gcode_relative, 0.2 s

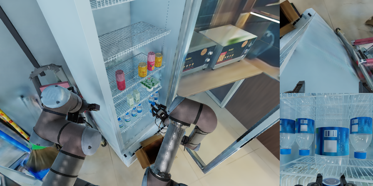R 613 -125 796, 84 54 0, -54 84 -1, 30. L 373 268 1071, 48 1 -88, 2 100 2, 87. Camera -71 -9 1666, 68 -1 -73, -2 -100 -1

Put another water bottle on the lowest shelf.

T1 G91 G1 X27.8 Y19.3 Z-0.3 A0.0 B0.0 C0.0 S0.3
